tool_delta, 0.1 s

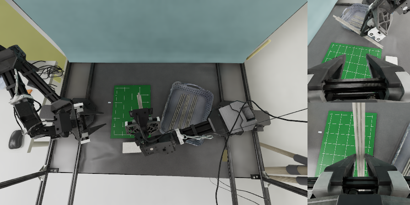R -60 637 112, -14 72 68, 99 5 15, 18. L -216 543 83, 84 46 29, 27 12 -96, 40. Camera 809, 0 96 27, 100 0 0

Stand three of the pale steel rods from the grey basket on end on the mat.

R501467496505524497494 L500500500500500500499
